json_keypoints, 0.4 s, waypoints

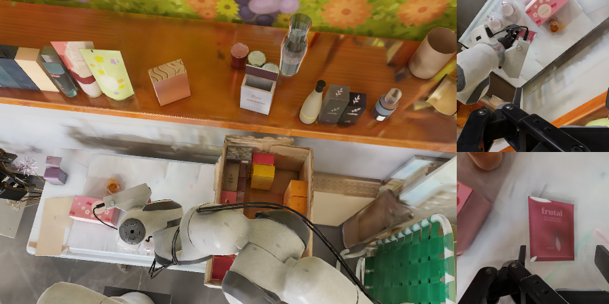R 333 357 40, 35 16 -92, 45 -89 2, 74. L 290 533 519, 22 -22 -95, 71 71 0, 87. Camera 68 37 1350, 37 4 -93, 12 -99 0
{"right": {"points": [291.3, 338.5, 150.5, 312.0, 399.3, 38.8, 354.4, 315.6, 40.6]}, "left": {"points": [263.1, 559.2, 633.0, 327.8, 571.2, 519.2, 251.8, 495.2, 518.7]}}

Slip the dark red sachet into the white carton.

{"right": {"points": [291.3, 344.2, 118.1, 313.0, 408.0, 8.3, 356.5, 324.8, 8.7]}, "left": {"points": [262.9, 559.2, 633.4, 327.5, 571.0, 519.5, 251.8, 495.3, 519.1]}}
